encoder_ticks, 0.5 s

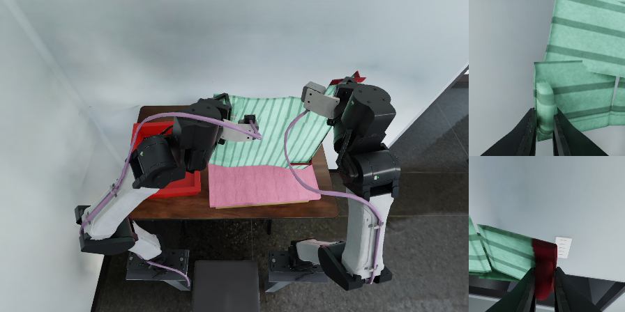R joints 12 73 126 -59 25 -92, 279 -264 608, 97 -23 -10, 12 5 99, 13. L joints -64 84 125 -54 -47 82, 254 15 574, 95 -27 -16, -14 8 -99, 13. Camera -169 -3 1009, 53 -1 -85, 1 -100 2
2185,2882,3484,1373,2334,1006,13,1325,3004,3469,1432,1515,2983,13

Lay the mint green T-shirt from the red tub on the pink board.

2202,2868,3490,1321,2361,1034,0,1255,3039,3545,1368,1377,3016,0
